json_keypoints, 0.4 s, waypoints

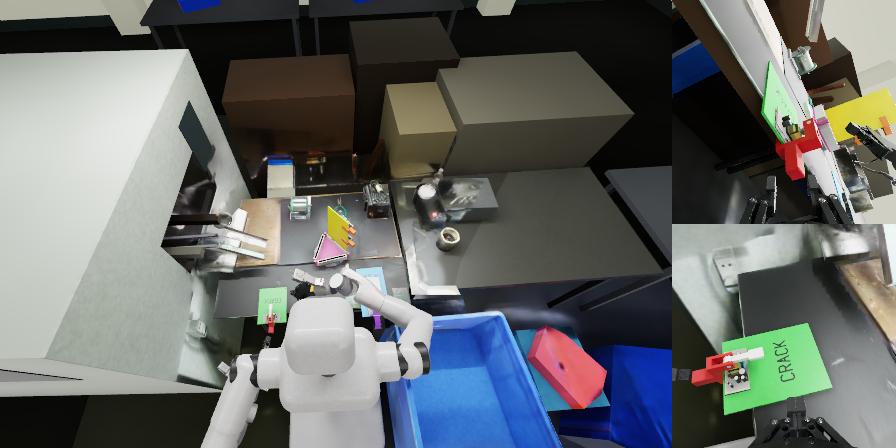R 331 148 98, 13 82 -55, 98 -20 -6, 0. L 160 266 12, 97 -24 -10, -1 -41 91, 31. Camera -110 -30 1330, 53 -2 -85, -6 -100 -2
{"right": {"points": [315.5, 48.9, 164.8, 321.3, 149.6, 99.0, 340.8, 145.6, 97.7]}, "left": {"points": [43.9, 294.6, 23.4, 159.7, 255.8, 34.7, 160.0, 276.3, -11.5]}}

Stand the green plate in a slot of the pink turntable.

{"right": {"points": [323.0, -22.8, 189.0, 356.9, 60.6, 109.1, 373.7, 50.0, 107.6]}, "left": {"points": [38.7, 299.0, 36.5, 154.1, 258.5, 28.9, 155.1, 298.3, -1.8]}}
